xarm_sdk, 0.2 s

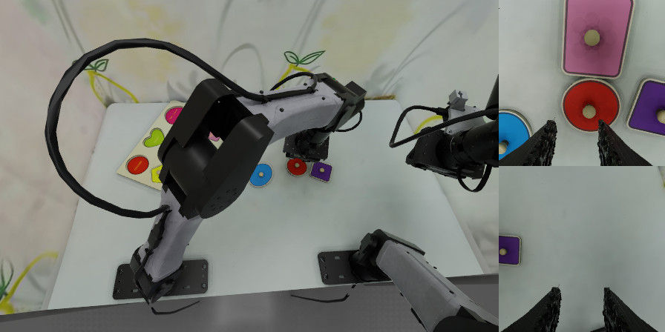R 179 -318 183, 34 -14 -93, -38 -93 0, 33. L 274 -108 56, 17 1 -99, -24 -97 -5, 34. Camera -29 58 578, 47 -6 -88, -6 -100 4
right.set_servo_cartesian([179.2, -318.1, 182.9, -179.8, -21.5, -22.1])
right.set_gripper_position(300)
left.set_servo_cartesian([273.9, -108.3, 55.9, -177.1, -9.2, -14.1])
left.set_gripper_position(303)

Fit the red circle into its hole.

right.set_servo_cartesian([179.3, -318.0, 183.0, -179.8, -21.5, -22.1])
right.set_gripper_position(310)
left.set_servo_cartesian([272.4, -116.2, 57.9, -179.1, -9.0, -14.8])
left.set_gripper_position(305)
